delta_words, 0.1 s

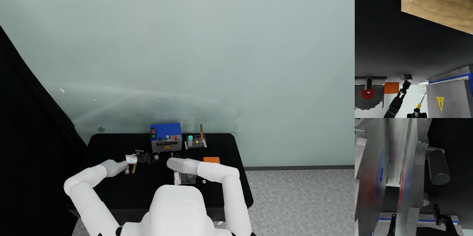R -18 1158 646, -13 86 49, -97 0 -25, 48. L -134 1094 634, 84 45 30, -33 0 94, 19. Camera 1194, 2 73 69, 100 -2 0

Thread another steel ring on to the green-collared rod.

R down 12 away 3 tipaway 0 open 1 L right 0 tipaway 0 close 19
